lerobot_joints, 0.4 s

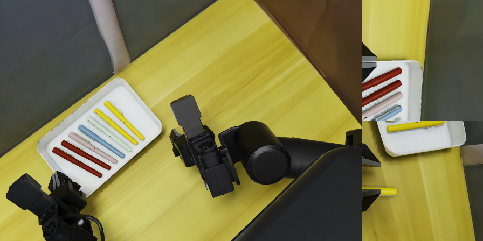R joints 11 -19 40 -124 -61 31 -78, 283 -64 59, 53 -10 -84, -23 -97 -3, 31. L joints 19 22 -2 -124 43 50 26, 382 230 53, 69 -6 -73, 3 -99 11, 2. Camera 169 37 857, 17 -14 -98, -63 -77 0
{"right_j1.pos": 11.3, "right_j2.pos": -19.1, "right_j3.pos": 39.9, "right_j4.pos": -123.9, "right_j5.pos": -61.0, "right_j6.pos": 31.0, "right_j7.pos": -78.5, "right_grip.pos": 30, "left_j1.pos": 19.2, "left_j2.pos": 22.1, "left_j3.pos": -1.8, "left_j4.pos": -124.4, "left_j5.pos": 43.0, "left_j6.pos": 50.3, "left_j7.pos": 25.8, "left_grip.pos": 2}

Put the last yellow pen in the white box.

{"right_j1.pos": 14.2, "right_j2.pos": -21.6, "right_j3.pos": 41.0, "right_j4.pos": -124.3, "right_j5.pos": -63.9, "right_j6.pos": 26.0, "right_j7.pos": -82.0, "right_grip.pos": 30, "left_j1.pos": 19.2, "left_j2.pos": 22.1, "left_j3.pos": -1.8, "left_j4.pos": -124.4, "left_j5.pos": 43.0, "left_j6.pos": 50.3, "left_j7.pos": 25.8, "left_grip.pos": 0}
